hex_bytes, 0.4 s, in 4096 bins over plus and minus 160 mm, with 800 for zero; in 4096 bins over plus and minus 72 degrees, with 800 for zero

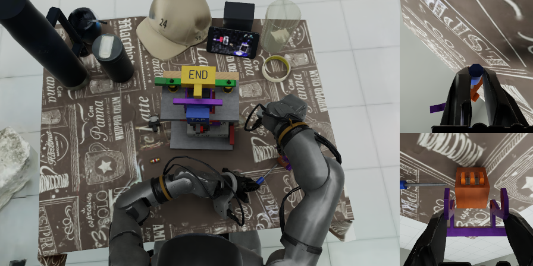R 216 774 184, 21 95 -24, 74 0 67, 53. L 131 838 93, 79 61 7, -53 62 58, 11. Camera 873, -2 96 27, 100 2 0

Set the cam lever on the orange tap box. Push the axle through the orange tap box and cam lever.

800800800800800800DBC7FF7FC7FA80A8007FEFFF
